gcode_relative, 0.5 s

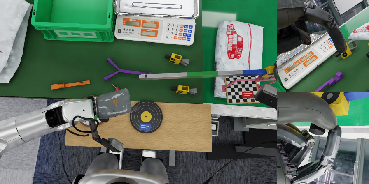R 430 -375 329, 41 32 -85, 90 -4 42, 0, tips 59 148 87, 64 132 127, 26 100 80, 22 99 84, 8 124 87. L 296 28 150, 22 -31 -93, -30 88 -36, 67, tips 47 -114 134, 25 -157 151, -11 -109 87, -17 -112 85, -26 -133 88. Camera 209 -22 908, 20 2 -98, 9 -100 0

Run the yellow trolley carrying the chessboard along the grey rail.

T1 G91 G1 X7.6 Y-59.6 Z0.0 A0.3 B0.1 C-4.0 S0.0
T2 G91 G1 X0.0 Y0.0 Z0.0 A0.0 B0.0 C0.0 S69.8
